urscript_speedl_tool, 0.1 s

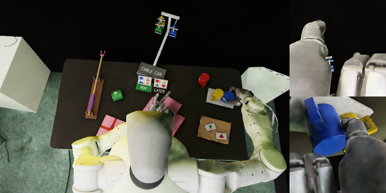R 504 1249 450, -34 92 18, -46 0 -89, 56, tips -38 -64 203, -35 -129 203, -16 -76 100, 4 -80 92, 22 -87 79. L 91 1101 410, 34 -80 50, 77 54 34, 74, tips -45 64 199, -44 151 197, -12 79 98, 5 80 91, 25 86 80. Camera 1310, -1 94 34, 100 1 0

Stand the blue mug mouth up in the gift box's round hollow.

speedl(in_tool([-0.020, -0.001, -0.043, 0.00, 0.00, 0.00]), a=5) # right
rq_move(220) # right
set_thumb([0.000, 0.000, 0.000]) # right
set_index([0.000, 0.000, 0.000]) # right
set_middle([0.000, 0.000, 0.000]) # right
set_ring([0.000, 0.000, 0.000]) # right
set_little([0.000, 0.000, 0.000]) # right
speedl(in_tool([0.000, 0.000, 0.000, 0.00, 0.00, 0.00]), a=5) # left
rq_move(51) # left
set_thumb([0.000, 0.000, 0.000]) # left
set_index([0.000, 0.000, 0.000]) # left
set_middle([0.000, 0.000, 0.000]) # left
set_ring([0.000, 0.000, 0.000]) # left
set_little([0.000, 0.000, 0.000]) # left
